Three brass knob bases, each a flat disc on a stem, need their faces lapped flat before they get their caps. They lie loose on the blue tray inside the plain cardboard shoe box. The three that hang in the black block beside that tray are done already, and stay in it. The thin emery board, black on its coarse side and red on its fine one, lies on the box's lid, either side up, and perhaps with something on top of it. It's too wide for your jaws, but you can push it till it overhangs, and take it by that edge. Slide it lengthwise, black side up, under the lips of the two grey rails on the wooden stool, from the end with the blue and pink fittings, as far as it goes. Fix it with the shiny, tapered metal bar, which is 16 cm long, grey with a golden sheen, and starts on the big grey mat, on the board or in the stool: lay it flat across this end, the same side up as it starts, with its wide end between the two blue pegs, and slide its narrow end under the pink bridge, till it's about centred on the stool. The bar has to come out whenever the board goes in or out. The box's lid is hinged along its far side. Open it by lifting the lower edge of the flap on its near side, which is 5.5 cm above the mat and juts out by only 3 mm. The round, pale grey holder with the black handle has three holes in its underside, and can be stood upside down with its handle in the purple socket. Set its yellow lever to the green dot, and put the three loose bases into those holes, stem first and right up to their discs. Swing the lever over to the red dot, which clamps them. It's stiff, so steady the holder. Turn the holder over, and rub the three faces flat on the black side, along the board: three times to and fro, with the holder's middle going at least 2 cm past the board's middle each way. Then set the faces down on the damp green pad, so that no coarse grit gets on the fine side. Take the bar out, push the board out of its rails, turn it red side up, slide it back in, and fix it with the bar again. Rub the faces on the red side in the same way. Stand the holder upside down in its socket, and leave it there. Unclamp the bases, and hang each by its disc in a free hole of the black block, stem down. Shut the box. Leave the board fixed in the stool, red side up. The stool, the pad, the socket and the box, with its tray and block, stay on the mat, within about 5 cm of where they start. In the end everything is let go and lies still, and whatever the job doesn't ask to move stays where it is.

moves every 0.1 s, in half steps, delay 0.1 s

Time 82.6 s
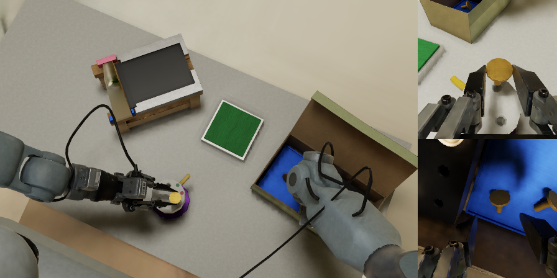C575 R565822309519597515403516519047e570683241 L480802299585553493492499400027e347704323

R502502495
R502502495
R502502495
R501502497
R501500497
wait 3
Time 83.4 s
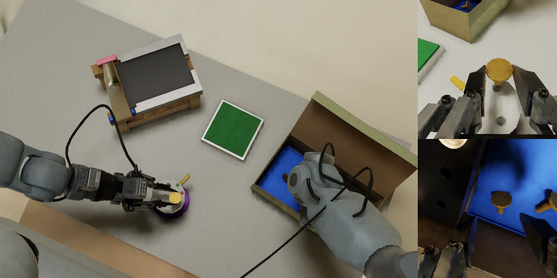C575 R565823309519597515403516519047e570683240 L480802299585553493492499400027e348705323

hold
L499506498
L499512498499500498490
L499514498
L499514498
L501514497
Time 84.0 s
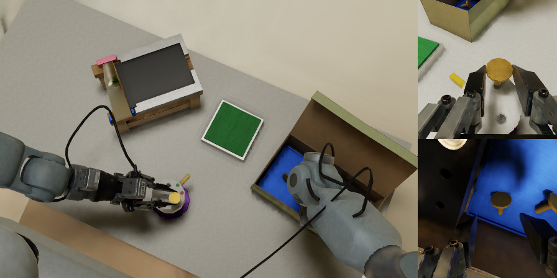C575 R565823309519597515403516519047e570683240 L480804299585552493493499400027e348705323

L501512497
L501510497
L501510497
L502508495
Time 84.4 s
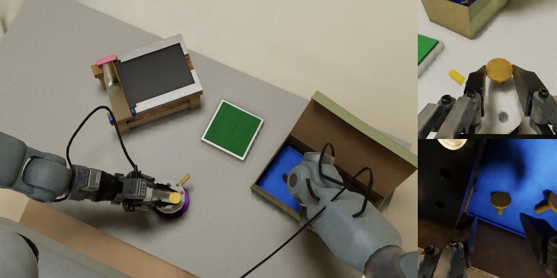C575 R565823309519597515403516519047e570683240 L480806300585552493493499400027e349707323

L500510496
L500510496
L498512496
L499516498
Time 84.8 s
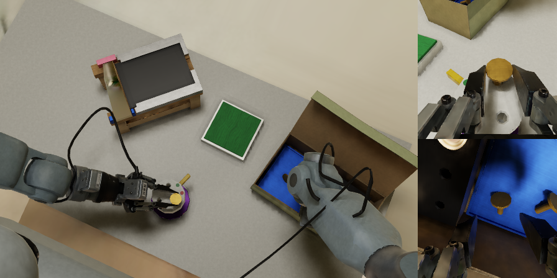C575 R565823309519597515403516519047e570683240 L480807299585551493492498400027e350707322

L499516498
L501514497
L501514497
L501516497
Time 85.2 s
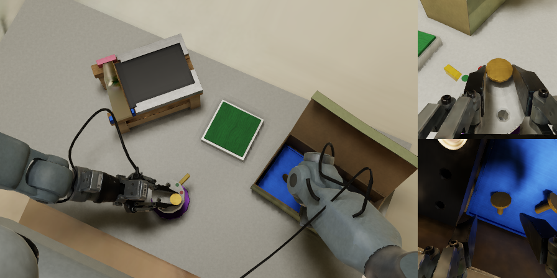C575 R565823309519597515403516519047e570683240 L480810299585552493493499400027e351709322

L501512497
L501506497
hold
hold
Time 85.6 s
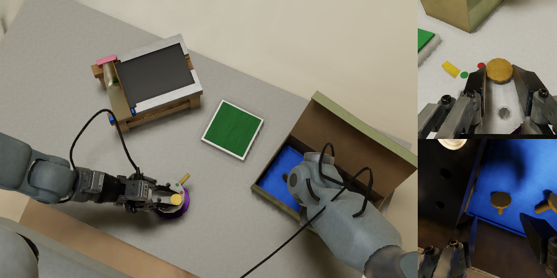C575 R565823309519597515403516519047e570682241 L480811299585552493492499400027e351710322

hold
R501498502491494504500
R500496504483486511500
R508490516470474517490
R512488516460464522490
R522486523471474514491
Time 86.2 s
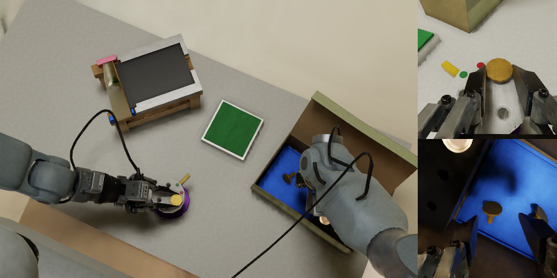C575 R562822308506600498400506501043e568680248 L480811299585552493492498400027e352710322

R526490516483486506500e469468582
R516498501490492503500e480476550
R515498504
R508500503
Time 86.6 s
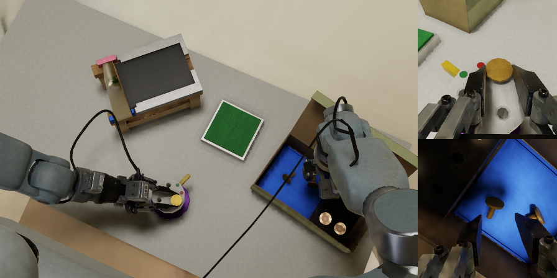C575 R565821311501599487401499490037e564676261 L480811299585552493492498400027e352710322

hold
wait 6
R499502498509508496500
R498504496517516489500
R489508487530528483513
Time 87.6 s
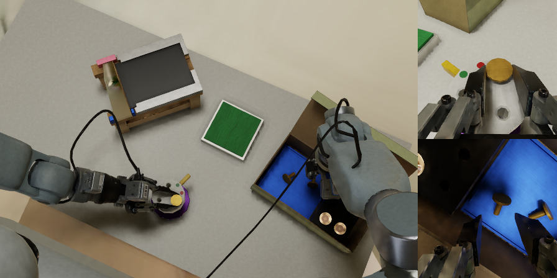C575 R567821311505600492400504494037e565676259 L480811299585552493492498400027e352710322

R481512489543536479513e527506433
R474510479531528487511e516506454
R477508476516516492505
R492502493509508496500
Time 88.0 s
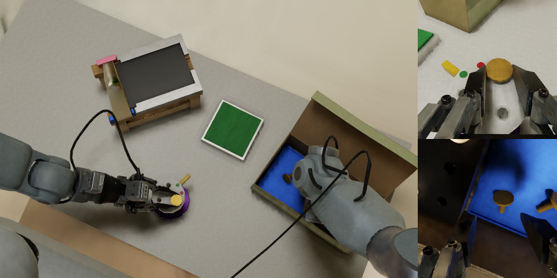C575 R566822309519597513403516517049e569677248 L480811299585552493492498400027e352710322

R491502495
hold
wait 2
R500512500
R500528500
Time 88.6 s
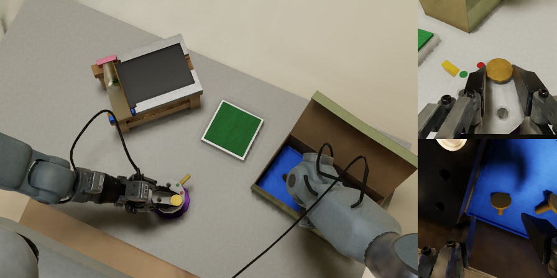C575 R565823308520597515403517520051e569679247 L480811299585552493492498400027e352710322

R500540500
R501542502
R503534501500500500485
R503524501500500500485
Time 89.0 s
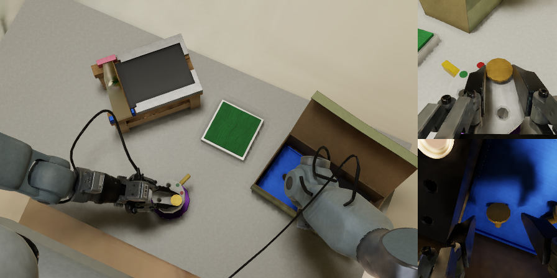C575 R564830308520597515403516520049e567683249 L480811299585552493492498400027e352710322

R504512503500500500460
R502504504500500500460
R500500504500500500472
R499500503500500500473
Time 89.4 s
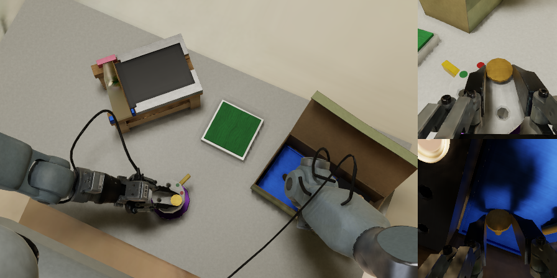C575 R565833308520597515403516520027e566685250 L480811299585552493492498400027e352710322

R498500501500500500473
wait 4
L500500500500500500514
L500500500500500500510
L500500500500500500508
hold
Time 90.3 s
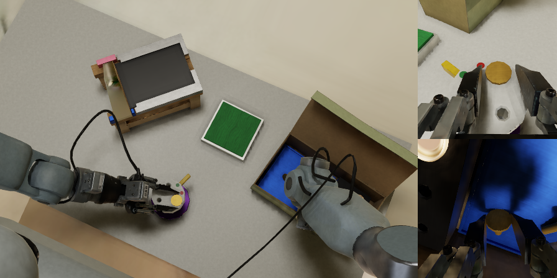C575 R565833308520597515403517520027e566684250 L480811299585552493492498400036e352710322

hold
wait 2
R500480500 L498484501
R500460500 L496468502497498499500
R493434504501508506490 L464454522482484500500
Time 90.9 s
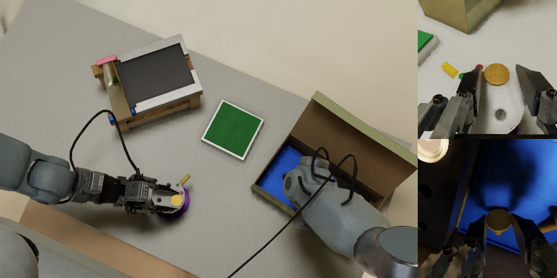C575 R564830308520597515403516520027e567683249 L480810299585552492492498400036e350708322

R479420502501514511490 L434448537468470498500
R449414505501532524490 L415448549463462498500
R422416505498546537490 L411450541461462497500
R417420507499550538490 L412448543461462497507e422434458
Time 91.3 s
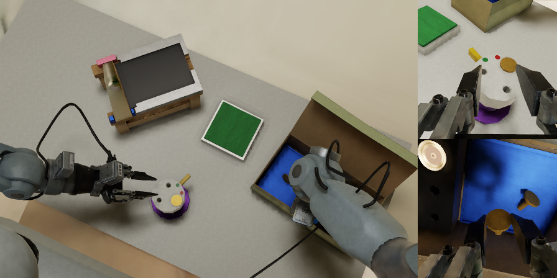C575 R557816306509599510407504538027e571675242 L465800307587550500515474404036e337698319

R417426507499552538490e513494445 L410450544461462497507e428430457
R417444503500554540490e509506446 L425456537465466497506
R415460504500554540490 L435464532472472498500
R418478496497552539490 L461474519481482498500
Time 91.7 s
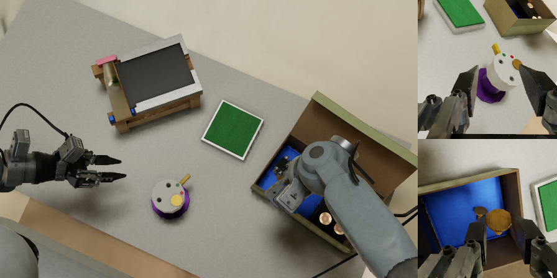C575 R538803306482598510432480571027e574674233 L447792316586550509537449422043e324685312

R419488498497552539490 L473486513490490498500
R418496496497554539490 L491492504495496498500
R417498494497554539490 L495498503
R416500492496554542490e493534454
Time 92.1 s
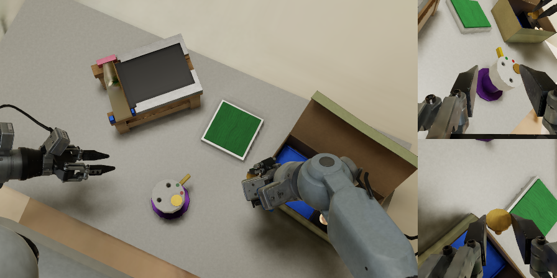C575 R518801306460589520473468591027e574677226 L442790318586549512542444429044e322680310

R416500492496554542490e492538453
R417500494495554540490
R415500490495554540490
R415500490495554540490
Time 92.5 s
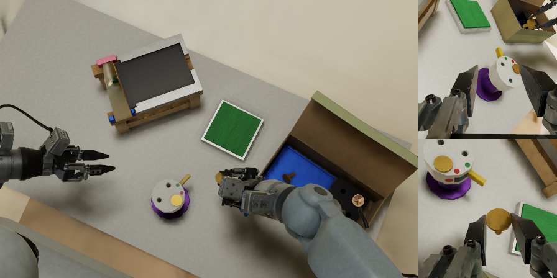C575 R499800306446575538522469593027e572684218 L442790318586549512542444429044e321680310

R415502486495552540490
R414500489495552540490
R409498487496552542490
R416504488496548538490e467566474
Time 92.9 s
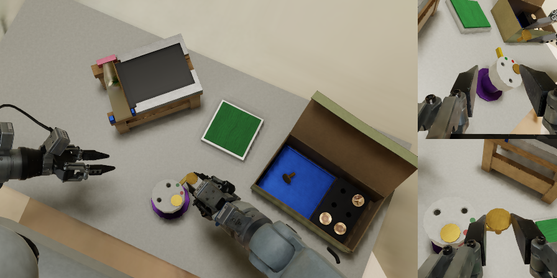C575 R482799306445559559564484575027e569692213 L442790318586549512542444429044e321680310

R425512488494542534490e462570476
R456518493496524520490
R486528494498506505490
R510520502
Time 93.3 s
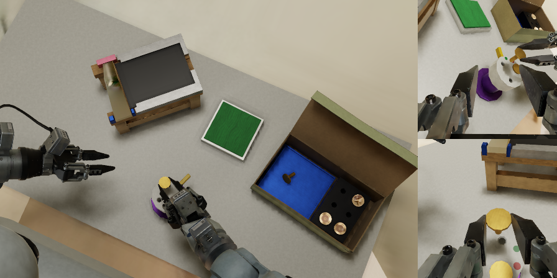C575 R468800305449551570581500559027e563703210 L442790318586549512542444429044e321680310

R507508501
hold
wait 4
R500506500
R502512499
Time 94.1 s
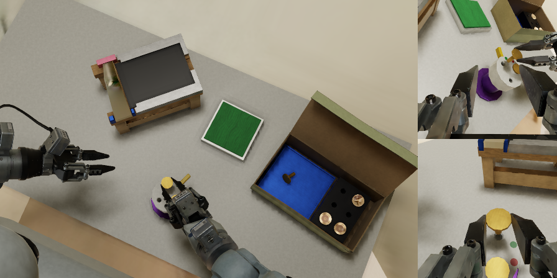C575 R469802305450551570581500558027e563704211 L442790318586550512542444429044e321680310

R499510498
R499512498
R496514497
R496510497
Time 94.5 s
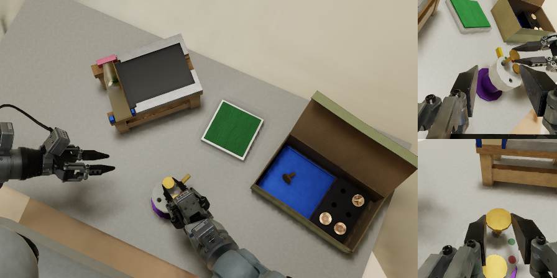C575 R470804305451551570582499558027e562705211 L442790318586550512542444429044e321680310

R496508497
R496508497
R496508495
R494508496
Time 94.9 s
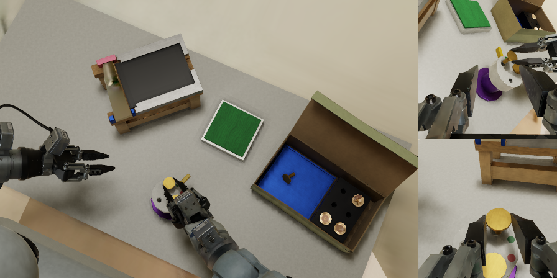C575 R470806305451551571582499558027e562706211 L442790318586550512542444429044e321680310

R494510496
R496510495
R497514495
R499520494
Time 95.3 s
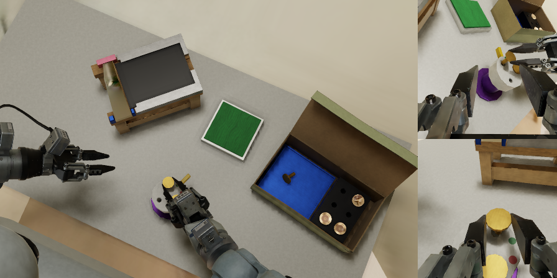C575 R470806306450550571582499558027e561707212 L442790318586550512542444429044e321680310

R498526492
R500500500500500500490
R500500500
hold
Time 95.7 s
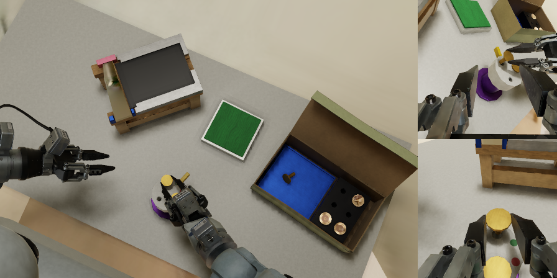C575 R469806307450549572582499558027e560708212 L442790318586550512542444429044e321680310

hold
hold
R502494499
R501482497
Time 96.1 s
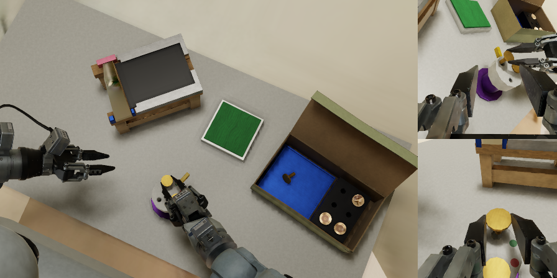C575 R469806307450549571582499558027e561707212 L442790318586550512542444429044e321680310

R502474495
R501472493498500501490
R501480493
R499486498
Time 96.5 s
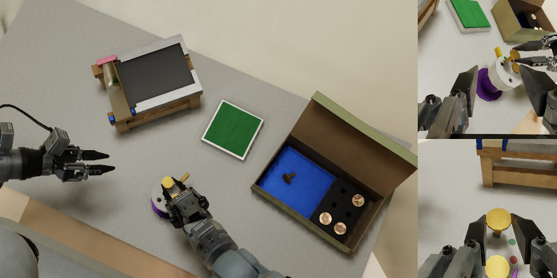C575 R469803305451551571582499558027e562705211 L442790318586550512542444429044e321680310

R500494500
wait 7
R496504500
R495510498
R495514498
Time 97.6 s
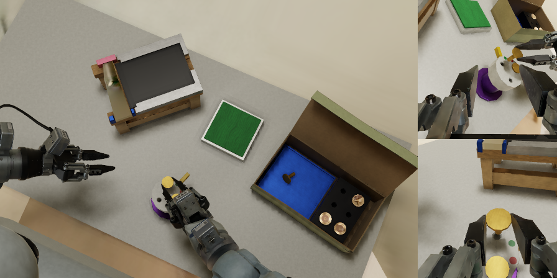C575 R469802305450550571582500558027e563704210 L442790318586550512542444429044e321680310

R496518497
R498514496502500499490
R497514495
R497518495
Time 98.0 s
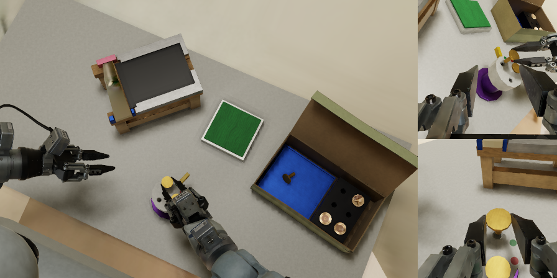C575 R469804306450550571582499558027e562706211 L442790318586550512542444429044e321680310

R498516496
R498514496
R496512495
R496512495
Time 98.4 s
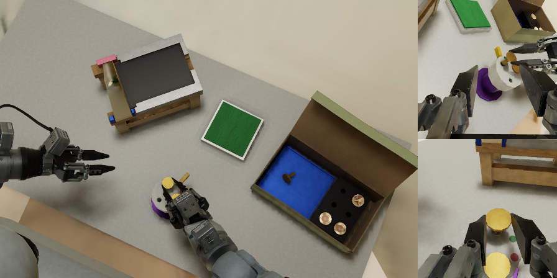C575 R469806306451550571582499557027e561707212 L442790318586550512542444429044e321680310

R498514496
R498516496
R498518496
R498518496
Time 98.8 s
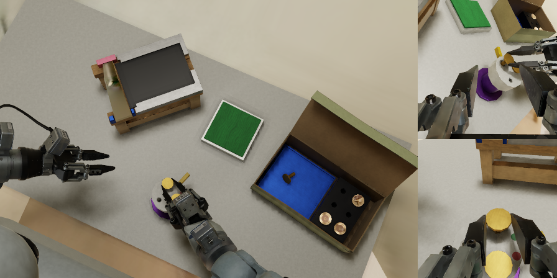C575 R469808306450549571582499557027e560708212 L442790318586550512542444429044e321680310

R499518498
R497518499
R497518499
R499514498
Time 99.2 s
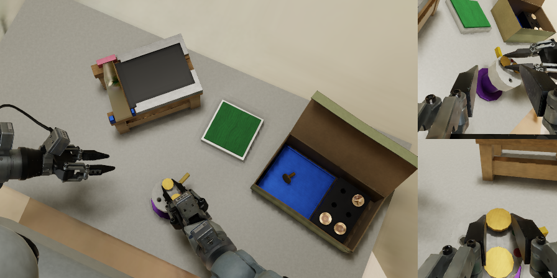C575 R469811306450550571582499558027e559709213 L442790318586550512542444429044e321680310

R499508498
R499504498
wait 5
R497500499500500500514
R500500500500500500510
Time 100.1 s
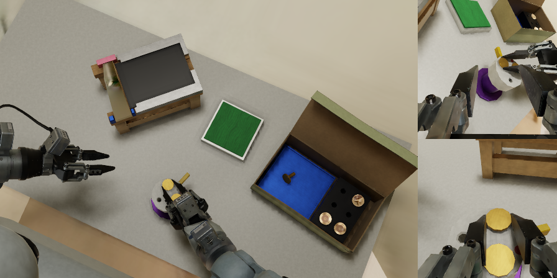C575 R469812306450550571582499558028e559710213 L442790318586550512542444429044e321680310

R500500500500500500508
hold
hold
hold
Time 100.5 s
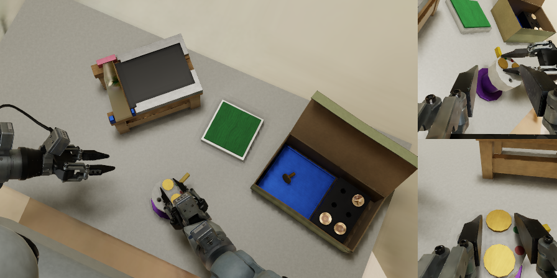C575 R469812306450550571582499558036e559709213 L442790318586550512542444429044e321680310

hold
R502482499
R502462499499498498500
R529426504499486485500
R551398508498476474500
R576408518500468464500
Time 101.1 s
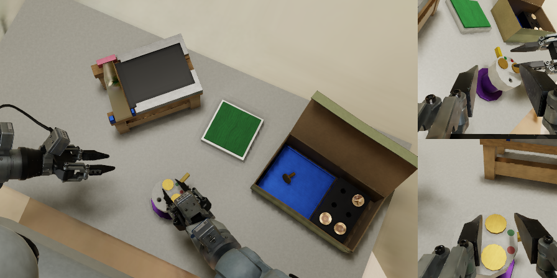C575 R473804304450555566577494563036e563702211 L442790318586550512542444429044e321680310

R579432519500462460500
R597464521499458453506e522442496
R604482522498456450506e515458504
R613490525497458448507
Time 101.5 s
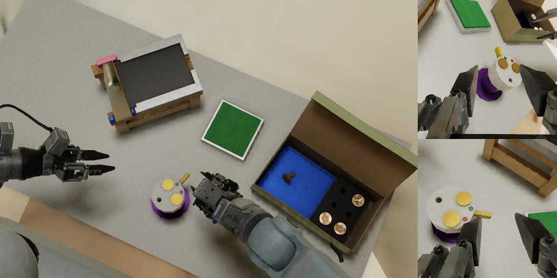C575 R490795304452572549549476584039e571687210 L442790318586550512542444429044e321680310

R614492524499456447500
R615494521499456447500
R611496517496458446500
R605500518495458449505
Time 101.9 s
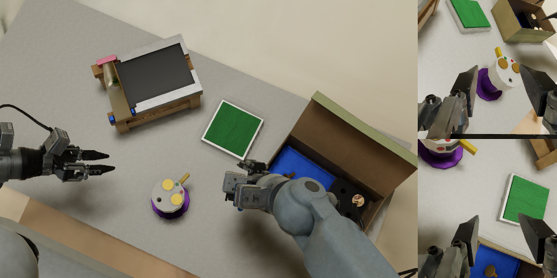C575 R514795307470589534507467594044e573681215 L442790318586550512542444429044e321680310

R601504515496458451505
R590528511497462457505e499508530
R576548509496468464500e493522530
R558582505495476471500
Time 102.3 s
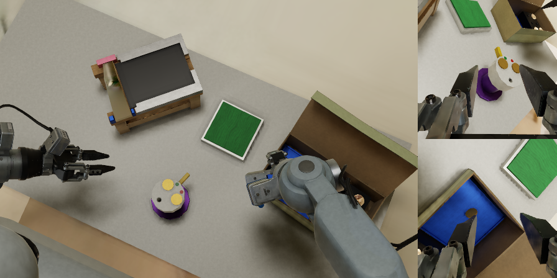C575 R535798310493596526468473591049e573680223 L442790318586550512542444429044e321680310

R550602502497480475500
R537604493496486482500
R531592491496490487500
R522562496498494492500
